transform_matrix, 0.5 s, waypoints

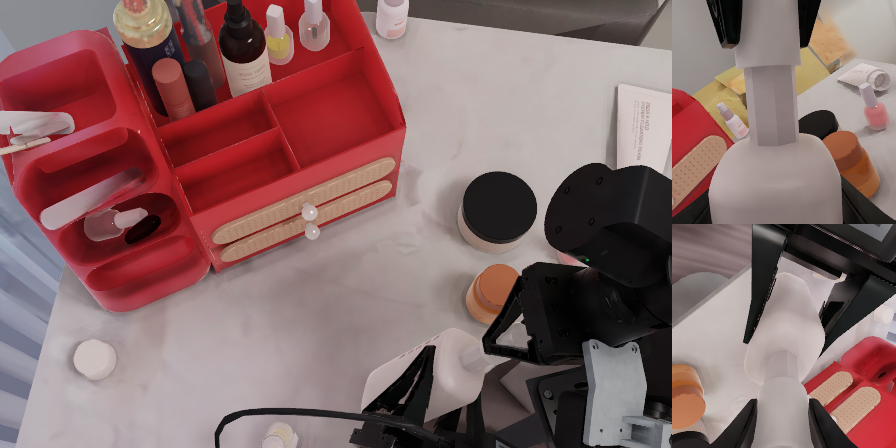R 50 -141 217, 2 52 -85, 12 85 52, 25. L 47 -97 150, 81 -59 -2, -52 -70 -49, 47. Camera -39 24 829, 34 -8 -94, -23 -97 0
right matrix: -0.992 0.122 0.019 0.050 0.114 0.847 0.520 -0.141 0.047 0.518 -0.854 0.217; gripper: 0.025
left matrix: -0.274 -0.521 0.808 0.047 -0.409 -0.697 -0.589 -0.097 0.871 -0.492 -0.022 0.150; gripper: 0.047

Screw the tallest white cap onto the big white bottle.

right matrix: -0.998 0.064 0.016 0.049 0.064 0.857 0.511 -0.130 0.019 0.511 -0.860 0.197; gripper: 0.000
left matrix: -0.273 -0.521 0.809 0.046 -0.410 -0.698 -0.588 -0.098 0.870 -0.492 -0.023 0.150; gripper: 0.006
